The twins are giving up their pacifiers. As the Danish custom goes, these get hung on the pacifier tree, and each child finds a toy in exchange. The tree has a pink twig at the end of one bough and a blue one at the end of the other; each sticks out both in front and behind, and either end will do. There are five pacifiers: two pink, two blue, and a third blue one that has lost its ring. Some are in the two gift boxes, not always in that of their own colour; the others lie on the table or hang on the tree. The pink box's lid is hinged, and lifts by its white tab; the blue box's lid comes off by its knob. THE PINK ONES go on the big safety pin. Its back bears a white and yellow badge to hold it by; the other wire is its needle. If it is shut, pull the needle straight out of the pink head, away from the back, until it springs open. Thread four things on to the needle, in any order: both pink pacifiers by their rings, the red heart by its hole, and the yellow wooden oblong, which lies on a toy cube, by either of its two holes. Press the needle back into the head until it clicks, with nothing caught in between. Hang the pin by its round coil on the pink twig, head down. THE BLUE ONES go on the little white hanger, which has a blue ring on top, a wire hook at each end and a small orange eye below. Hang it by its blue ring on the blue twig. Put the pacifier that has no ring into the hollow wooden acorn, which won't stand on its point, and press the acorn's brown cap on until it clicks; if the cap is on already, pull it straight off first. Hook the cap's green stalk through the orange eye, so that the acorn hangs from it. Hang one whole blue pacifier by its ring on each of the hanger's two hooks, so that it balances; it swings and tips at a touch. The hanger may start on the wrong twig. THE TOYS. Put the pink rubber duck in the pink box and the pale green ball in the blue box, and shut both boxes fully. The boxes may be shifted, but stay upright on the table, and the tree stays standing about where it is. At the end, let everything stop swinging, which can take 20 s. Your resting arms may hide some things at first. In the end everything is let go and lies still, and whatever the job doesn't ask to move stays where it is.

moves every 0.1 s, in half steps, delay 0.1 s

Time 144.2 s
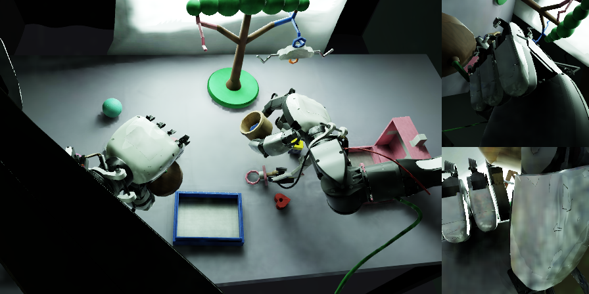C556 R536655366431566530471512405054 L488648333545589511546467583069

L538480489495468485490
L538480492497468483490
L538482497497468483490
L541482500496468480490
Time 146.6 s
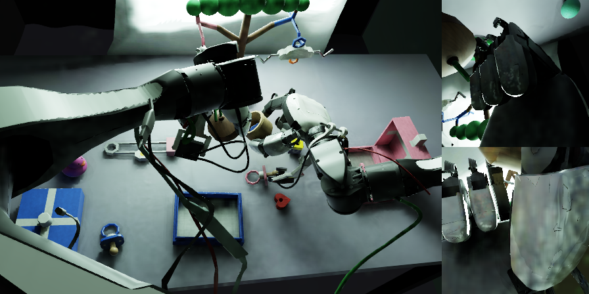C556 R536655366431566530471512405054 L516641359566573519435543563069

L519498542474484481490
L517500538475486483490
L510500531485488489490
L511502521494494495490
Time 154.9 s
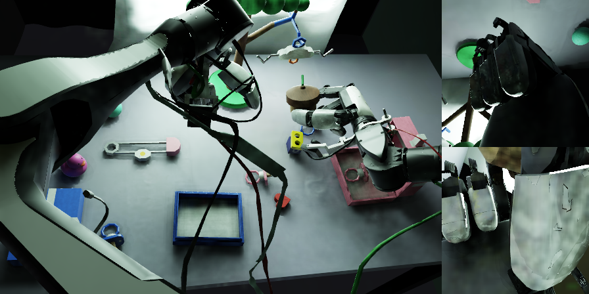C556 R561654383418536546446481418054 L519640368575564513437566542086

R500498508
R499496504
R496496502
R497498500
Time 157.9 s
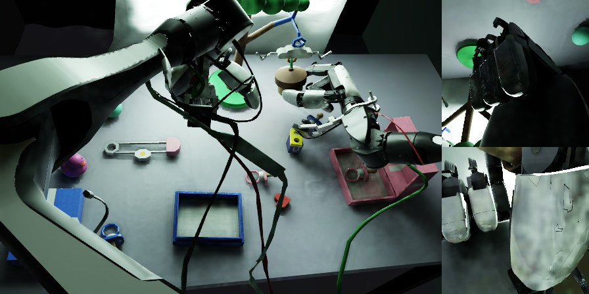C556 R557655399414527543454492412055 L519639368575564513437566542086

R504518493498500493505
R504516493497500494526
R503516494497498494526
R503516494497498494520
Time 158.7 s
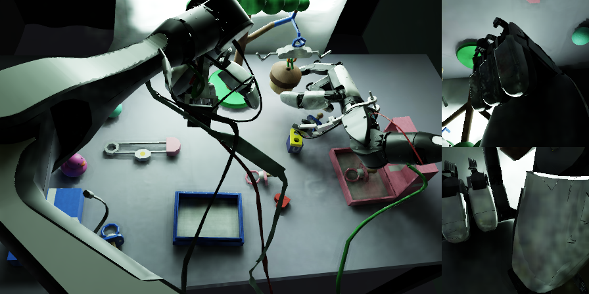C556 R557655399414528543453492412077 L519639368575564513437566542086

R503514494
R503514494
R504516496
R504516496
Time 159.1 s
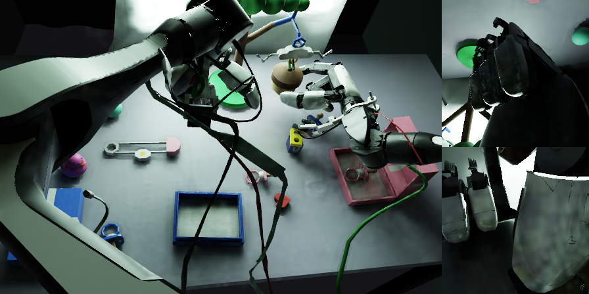C556 R557655399414528543454493412077 L519639368575564513437566542086

R504516496
R504516493
R504516493
R504516493
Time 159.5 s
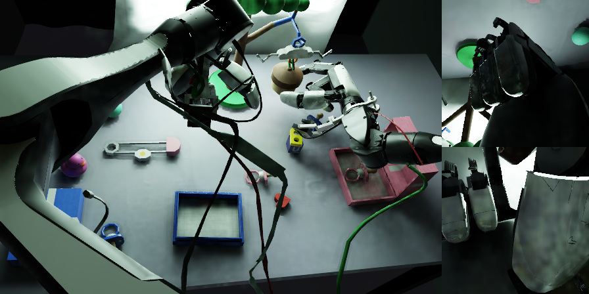C556 R557655399414528543454493412078 L519639368575564513437566542086

R504516493
R503516494
R503516494
R504516493
R505516494
R505516494
R504516493
R500506497490502502500
R499498501485504508500
R514482491492502506500
R532462486
R545452487
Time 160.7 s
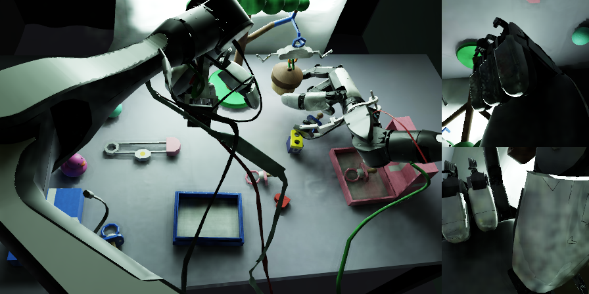C556 R559655397414530542453486413078 L519639368575564513437566542086

R553446490
R541454508504490496474
R526462525505476486474
R523468537506472484483
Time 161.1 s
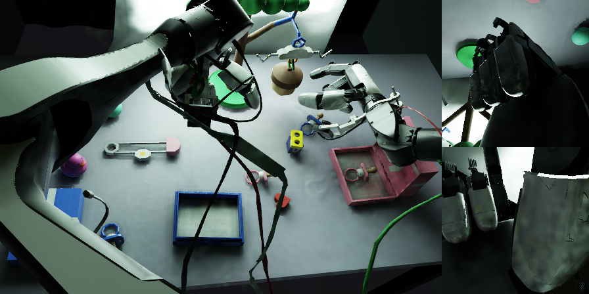C556 R565651395413534536458488410068 L519639368575564513437566542086

R523468543508472486494
R526476546506474484500
R526482543505474483500
R523492537505474483500
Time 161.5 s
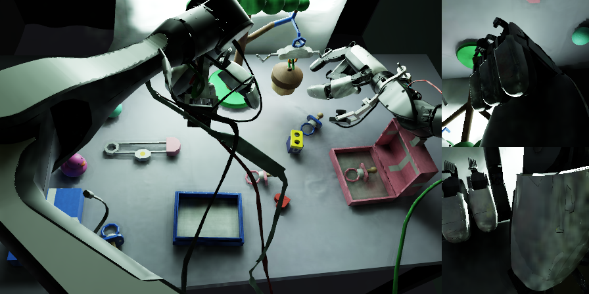C556 R568649401413546517479497402057 L519639368575564513437566542086

R521502533505474483500
R516514523504474484500
R512518519505474483500
R512520514505474483500
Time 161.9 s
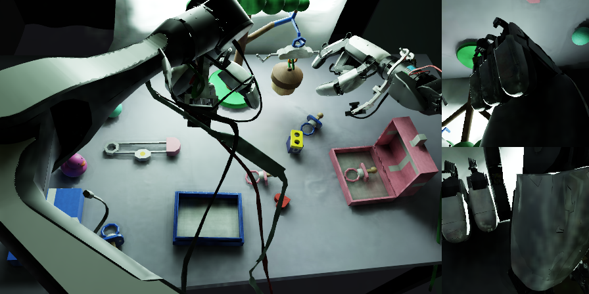C556 R572652404419558500502502400057 L519639368575564513437566542086

R509518511505474483500
R507516507506472484500
R506514503506472484500
R506510497506470484500
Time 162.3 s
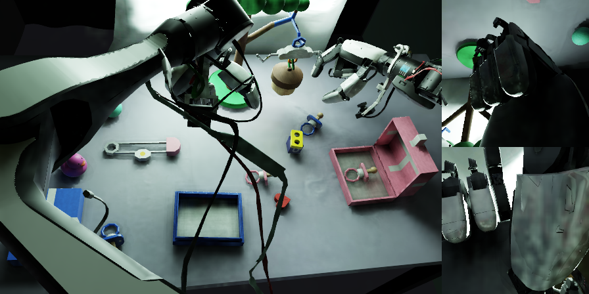C556 R576658403431571485523503403057 L519639368575564513437566542086

R503506491505470486500
R501500487507470487500
R499498483504470487500
R496498480504470487500
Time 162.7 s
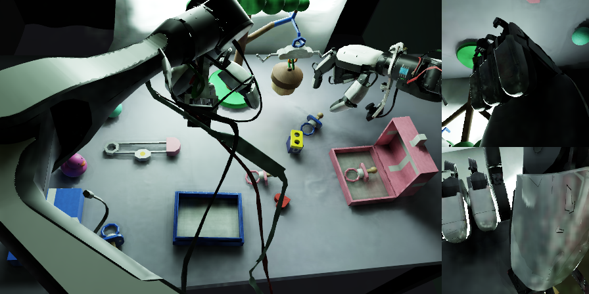C556 R579663400448581474545501411057 L519639368575564513437566542086

R494498483504470487500
R488492489501482496500
R481492494501492501500
R481496491501496501500
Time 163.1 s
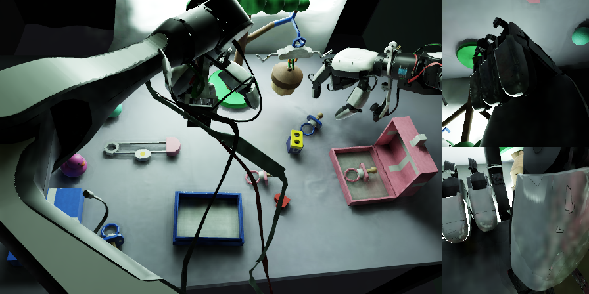C556 R580665397461587469559497419057 L519639368575564513437566542086

R483500486499496501500
R484500485496496502500
R485500489497496500500
R485500489500496500500
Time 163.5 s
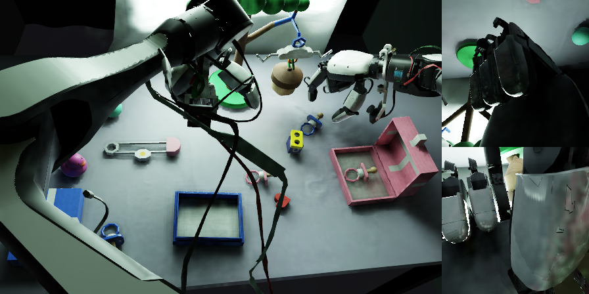C556 R578666395464588469561497421057 L519639368575564513437566542086

R485500489499496501500
R487496491
R491492497
R493490499
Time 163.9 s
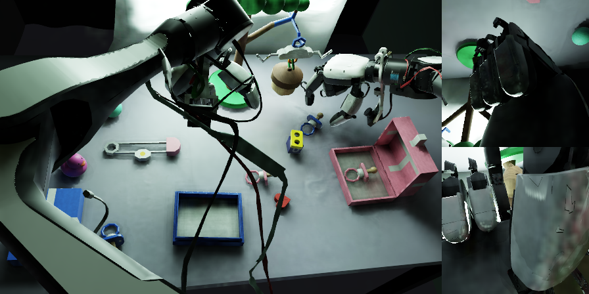C556 R577668393466588468563496423057 L519639368575564513437566542086

R493490499
R493490499
R493490499
R496492502
R499494501
R499496501
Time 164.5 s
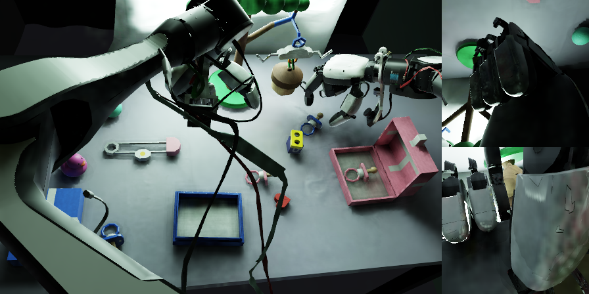C556 R577667393465588467563496423057 L519639368575564513437566542086

hold
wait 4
R487514488
R474528475
R473532470
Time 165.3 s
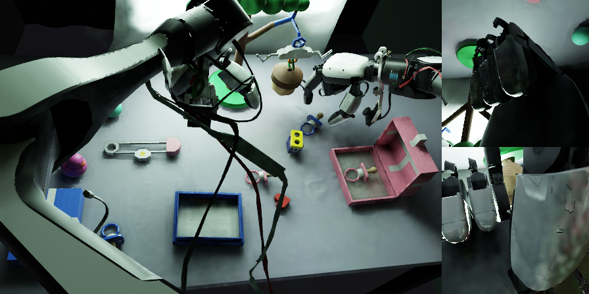C556 R575667393464588468563498422057 L519639368575564513437566542086

R478532468
R488520481499500499460
R497512489499500499460
R501506496499500499460
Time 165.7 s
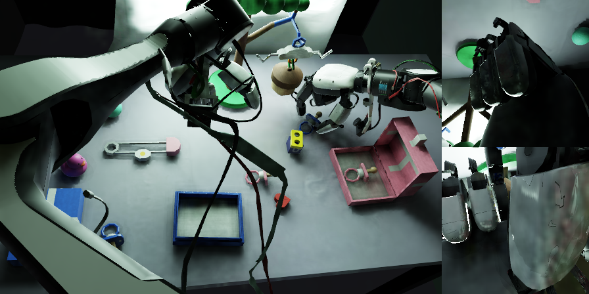C556 R571672389464588467563497423041 L519639368575564513437566542086

R504504498500500497467
R503504500500500500467
R503504500500500500467
R515488516500502500490
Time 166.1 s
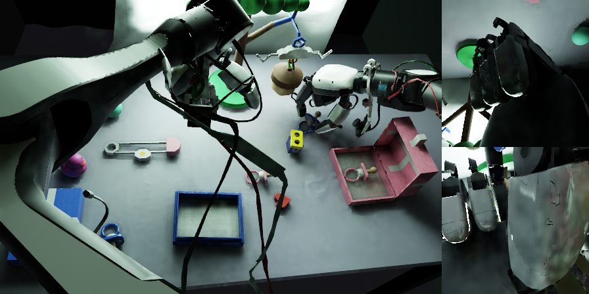C556 R571672388464587467563497423038 L519639368575564513437566542086

R528472534
R529466554500518508490
R518464566499534518490
R511478562498536517490
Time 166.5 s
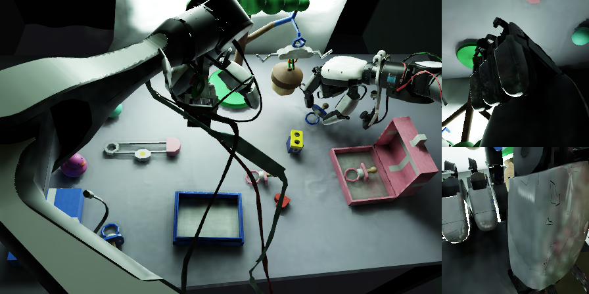C556 R576667395458585469557498418038 L519639368575564513437566542086

R504490558498534517490
R495496555496532519490
R492500553496530519490
R489498553498530520490
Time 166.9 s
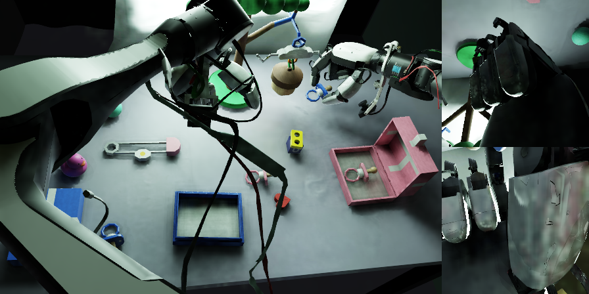C556 R577664407441578480535503406038 L519639368575564513437566542086

R489494550497532521490
R492484544495530523490
R493476537497526524490
R501462525495522528490
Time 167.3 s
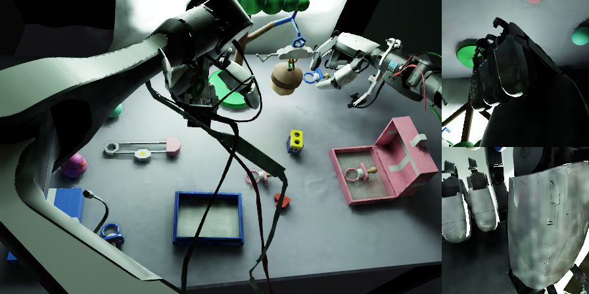C556 R576660417425566493513504401038 L519639368575564513437566542086

R506452514491520530490
R511452502490516529490
R517450497490512526490
R518452492491510524490
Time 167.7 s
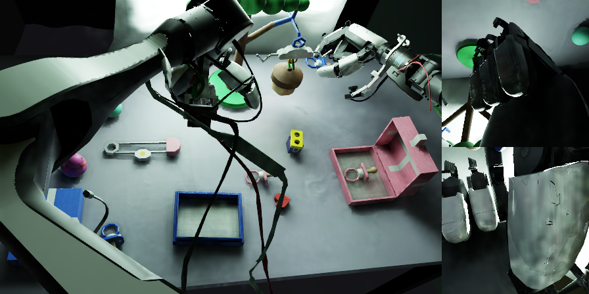C556 R576653419413549499500498400038 L519639368575564513437566542086

R517454494492512523490
R515460490492510520490
R514464488491508519490
R514464488491508519490
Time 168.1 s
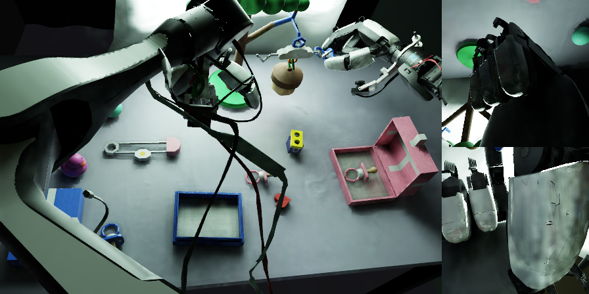C556 R578645417406535503494491401038 L519639368575564513437566542086

R512462490491508519490
R512462487489508520490
R512464487489508520490
R514466483489508517490
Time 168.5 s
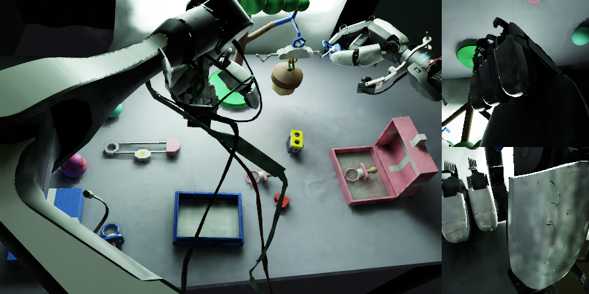C556 R579638414402521506490481402038 L519639368575564513437566542086

R514468483489508517490
R513470477488508519490
R513474474485508519490
R512484467482506516490
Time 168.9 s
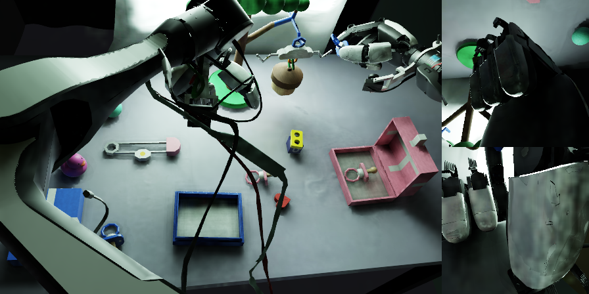C556 R581633411401510510487472405038 L519639368575564513437566542086

R512492467481506515490
R510496477489506509490
R502506486490504507490
R495510487489504509490
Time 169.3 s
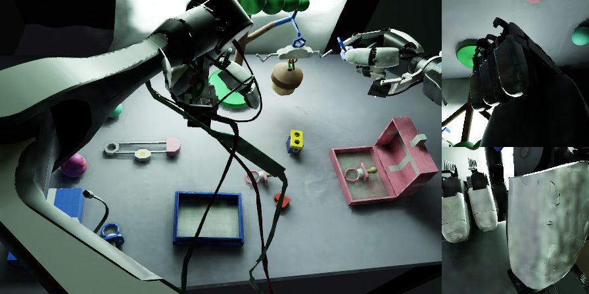C556 R582632406401502514487461409038 L519639368575564513437566542086

R494512492490504507490
R490510499494500503490
R492508509
R491506513
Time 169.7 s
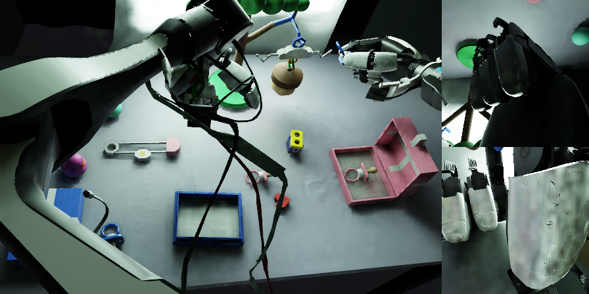C556 R581635405401500515487456411038 L519639368575564513437566542086

R492504514
R491502513
R493500507
R496498504
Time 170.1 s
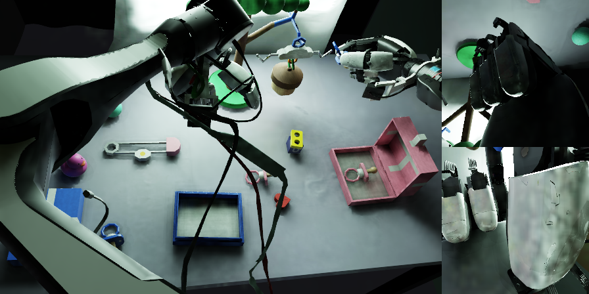C556 R580636406401500515487456411038 L519639368575564513437566542086

R497496503
R497496503
R497496503
R497496503
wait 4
R501502501507490504490
R501506501514480508490
R501514501519476506490
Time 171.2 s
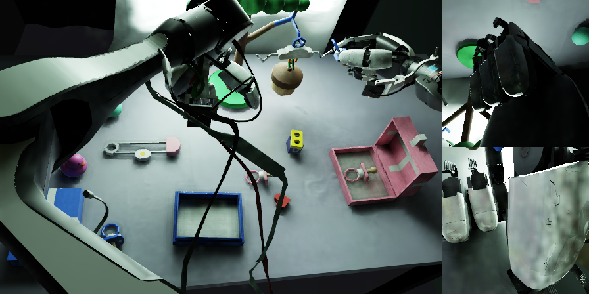C556 R579634407400495508495460409038 L519639368575564513437566542086

R497518503519476506490
R489520503513486504490
R483524501506494503490
R480526495
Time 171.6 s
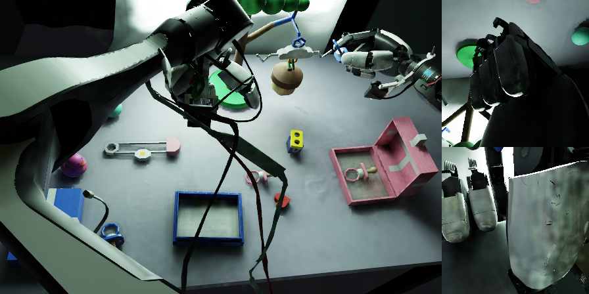C556 R580636408400492498505468405038 L519639368575564513437566542086

R481526494
R486522495
R493514496
R496512496
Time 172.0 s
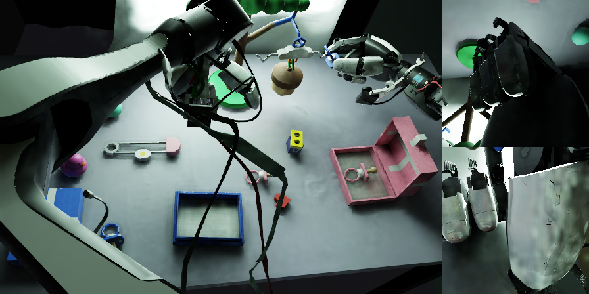C556 R576640407400491496506468405038 L519639368575564513437566542086

R497514497
R497518497
R496516496
R497510497499500499527
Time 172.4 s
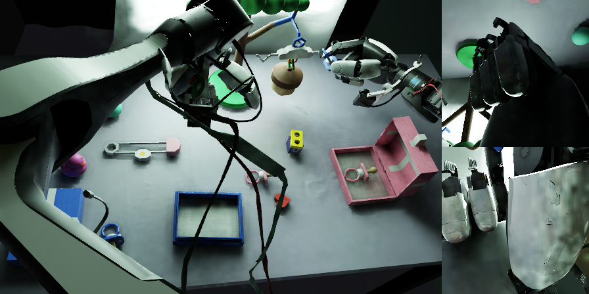C556 R576642407400491497506468405038 L519639368575564513437566542086

R499504499500500500527
R500502497500500500519
R501504499500500500512
R501504499499500499508
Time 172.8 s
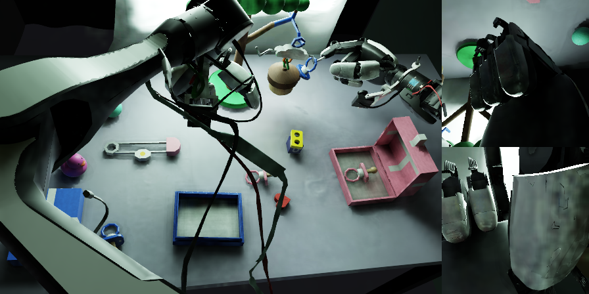C556 R576642407400491497506468405050 L519639368575564513437566542086

R501502499499500499506
R501500499500500500505
R499500499500500500505
R500502500500500500505
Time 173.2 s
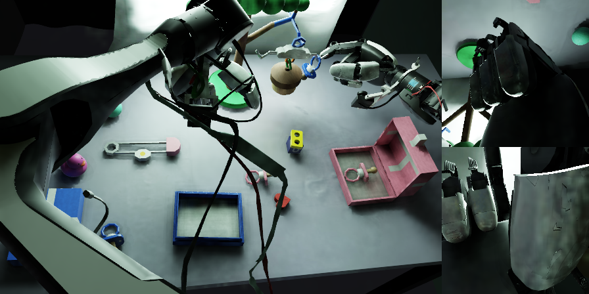C556 R575643407400491497506468405052 L519639368575564513437566542086

R500500500500500500505
R500500500500500500505
hold
hold
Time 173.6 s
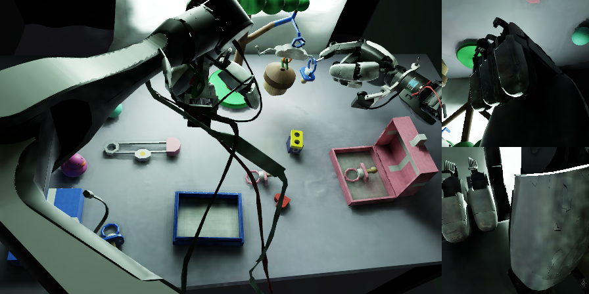C556 R575643407400491497506468405053 L519639368575564513437566542086

hold
hold
hold
hold
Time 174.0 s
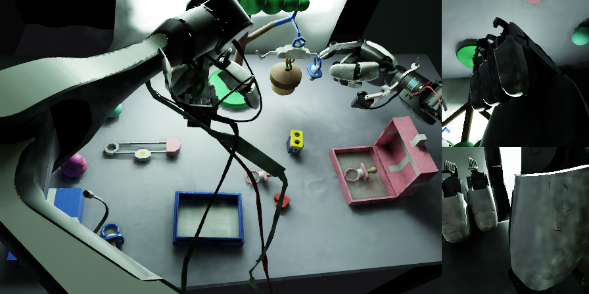C556 R575643407400491497506468405053 L519639368575564513437566542086

hold
hold
hold
hold
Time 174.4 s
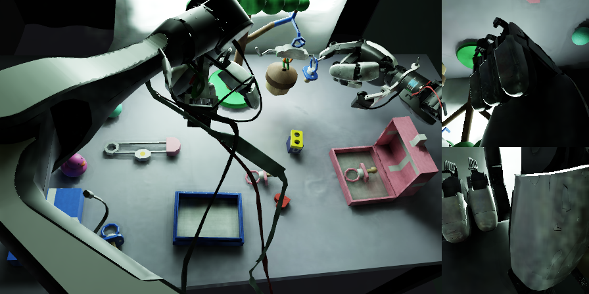C556 R575643407400491497506468405053 L519639368575564513437566542086

hold
hold
hold
hold
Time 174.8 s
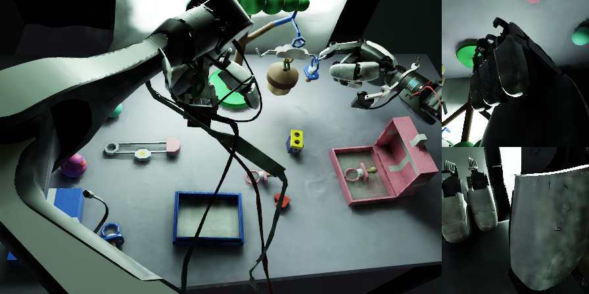C556 R575643407400491497506468405053 L519639368575564513437566542086

hold
hold
hold
hold
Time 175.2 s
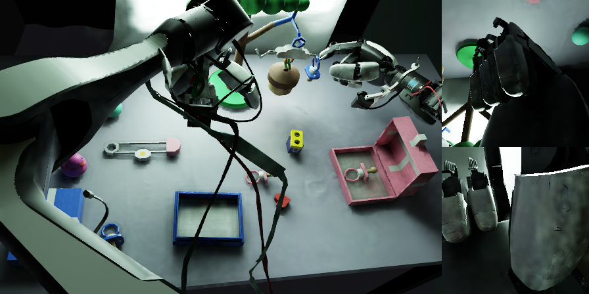C556 R575643407400491497506468405053 L519639368575564513437566542086

hold
hold
hold
hold
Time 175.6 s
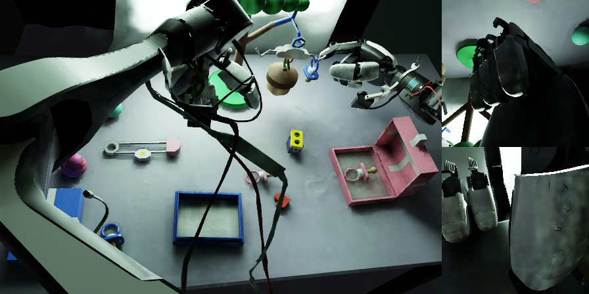C556 R575643407400491497506468405053 L519639368575564513437566542086

hold
hold
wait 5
R524502501 L494502489510510510466
R548502501 L488502478520518516466
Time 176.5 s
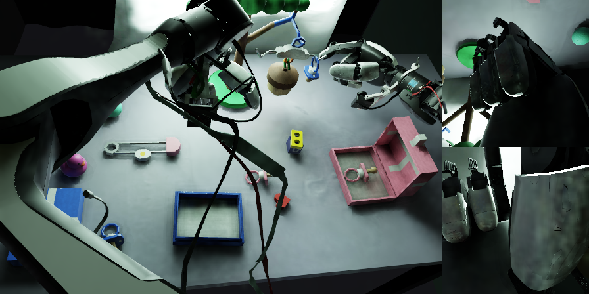C556 R576642407401490496507468406053 L519639368575565513436564543083

R565506503 L490502464523522519477
R571508506 L490506458523522519491
R544506503 L487506458523524519500
R516510501 L486506457522524518500
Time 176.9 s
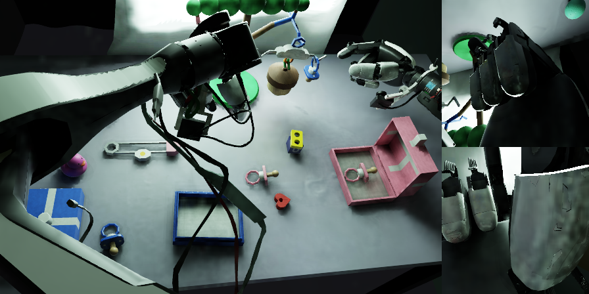C556 R587642408401490497506468405053 L516639364567573516436545562057

R498506496 L484506455522522518500
R496506496 L483506454521522519500
L483508451521524519500
L483508451521524519500
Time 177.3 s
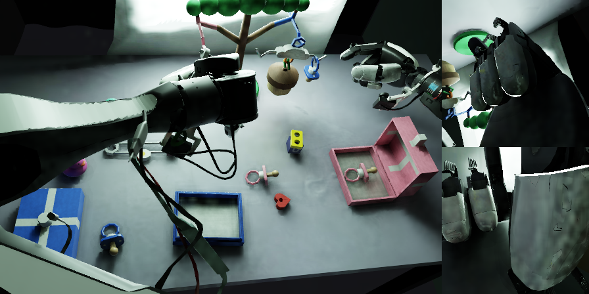C556 R588643407400491497506468405053 L512640358559578520441524578057

L480508448519524521500
L478508447519524521500
L477510446516524521500
L475512444513526521500
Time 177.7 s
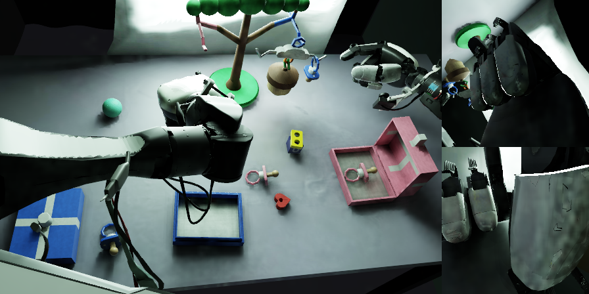C556 R588643407400491497506468405053 L508640349549583526456499590057

L474510446512526522500
L471510446509526522500
L470510447508528524500
L468512449507528525500
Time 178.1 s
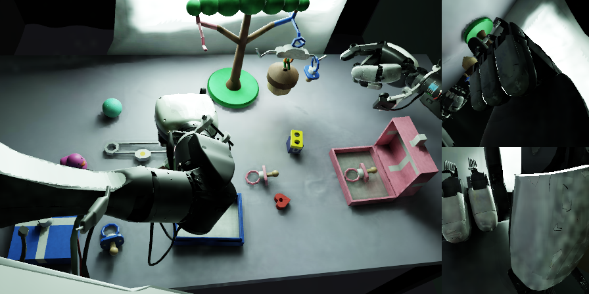C556 R588643407400491497506468405053 L504641342543587526473484595057

L466512452504526525500
L466512455502526524500
L466512457501528525500
L463514460500528527500
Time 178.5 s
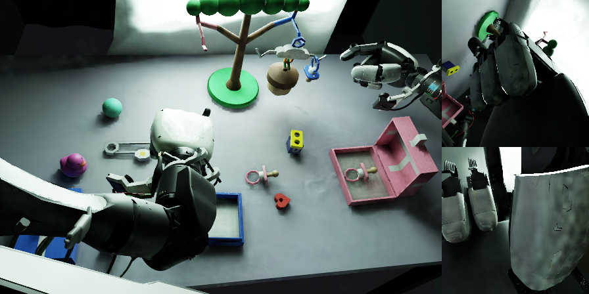C556 R588643407400491497506468405053 L500642334534591524497476597057

L463514463498528526500
L463514466497528527500
L462512470495528526500
L462512473497530524500
